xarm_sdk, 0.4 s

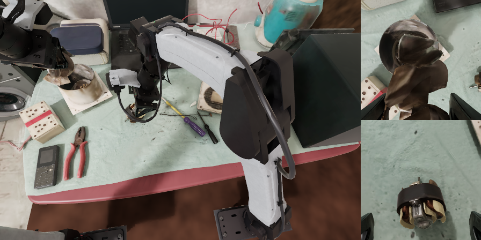R 372 77 95, -12 50 -86, 98 20 -2, 87. L 418 252 228, 43 -5 -90, -18 -98 -3, 55. Camera 73 5 533, 45 -12 -89, -14 -99 6
right.set_servo_cartesian([372.2, 77.2, 94.6, -178.9, -30.9, 101.2])
right.set_gripper_position(757)
left.set_servo_cartesian([417.7, 251.6, 227.6, -177.9, -25.8, -11.5])
left.set_gripper_position(480)

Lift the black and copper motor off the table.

right.set_servo_cartesian([371.0, 77.1, 97.8, -183.9, -26.2, 107.5])
right.set_gripper_position(763)
left.set_servo_cartesian([394.8, 252.8, 224.9, -183.4, -25.6, -3.4])
left.set_gripper_position(128)
